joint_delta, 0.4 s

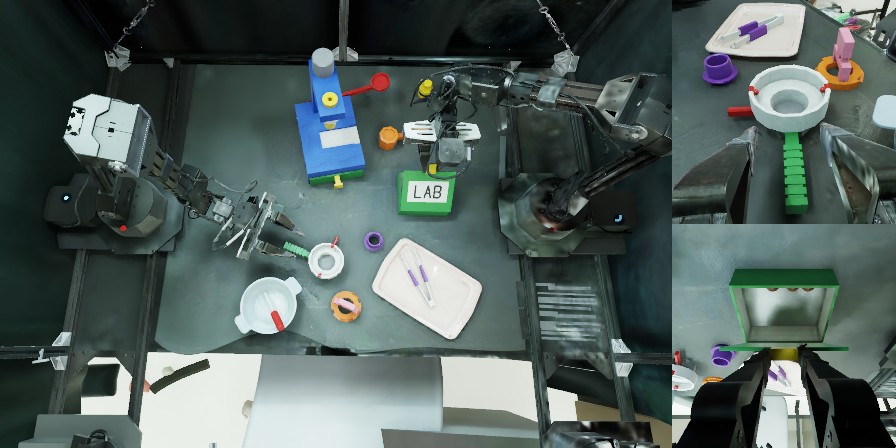R joints -32 -2 28 22 77 -128, 79 -195 113, -42 1 -91, -1 -100 0, 22. L joints -3 18 68 17 -72 -1, -86 102 59, -35 -90 -25, -93 36 0, 40. Camera -300 20 983, 27 -1 -96, 1 -100 1

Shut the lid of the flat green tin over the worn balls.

R395663448605588354496 L500500500500500500501
